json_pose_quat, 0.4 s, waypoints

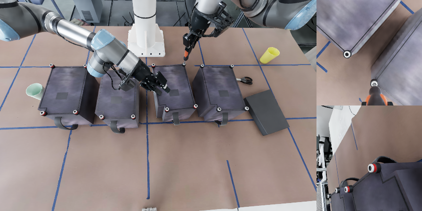R 512 74 191, 36 72 -59, -26 -53 -80, 56. L 337 200 280, -5 -4 -100, 65 -76 -1, 33. Camera 807 9 705, -40 7 -91, 6 100 5
{"right": {"position": [0.512, 0.074, 0.191], "rotation": [0.438, -0.870, 0.202, -0.104], "gripper": 0.056}, "left": {"position": [0.337, 0.200, 0.280], "rotation": [0.008, 0.939, 0.344, -0.030], "gripper": 0.033}}

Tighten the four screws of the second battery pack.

{"right": {"position": [0.512, 0.073, 0.187], "rotation": [0.434, -0.871, 0.203, -0.104]}, "left": {"position": [0.337, 0.196, 0.280], "rotation": [-0.006, 0.995, -0.091, -0.029], "gripper": 0.010}}
